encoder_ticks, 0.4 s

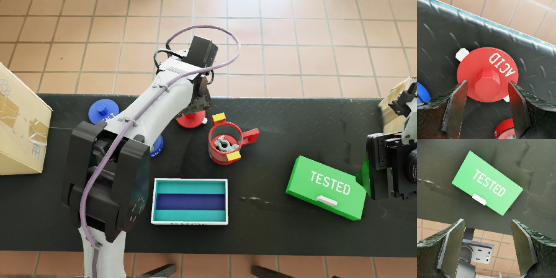R joints -16 67 76 -71 -14 -25, 231 -269 234, 51 11 -86, 20 -98 0, 62. L joints -20 127 99 -42 -15 -36, 458 86 37, 40 14 -91, 32 -95 0, 53. Camera 102 30 702, 38 1 -93, 1 -100 0
1861,2806,2907,1241,1885,1767,62,1818,3491,3177,1565,1873,1633,53

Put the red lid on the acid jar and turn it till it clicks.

1861,2806,2908,1242,1885,1767,60,1821,3491,3181,1564,1878,1639,49
